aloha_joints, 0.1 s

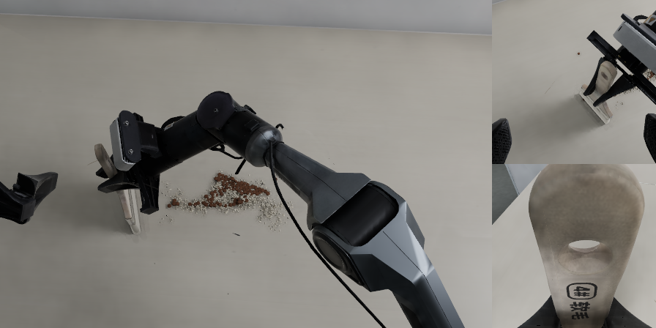R joints 44 143 -116 68 57 -96, 297 224 137, -25 84 -48, 96 28 -1, 19. L joints 20 56 -54 -28 66 46, 236 285 304, 62 -24 -74, -37 -93 0, 99. Camera -9 -11 835, 44 2 -90, 5 -100 0
[0.349, 0.975, -0.947, -0.489, 1.152, 0.802, 0.99, 0.766, 2.489, -2.032, 1.192, 0.997, -1.684, 0.19]

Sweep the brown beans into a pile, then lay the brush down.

[0.349, 0.975, -0.947, -0.489, 1.152, 0.802, 0.99, 0.716, 2.455, -1.938, 1.216, 0.992, -1.760, 0.00]
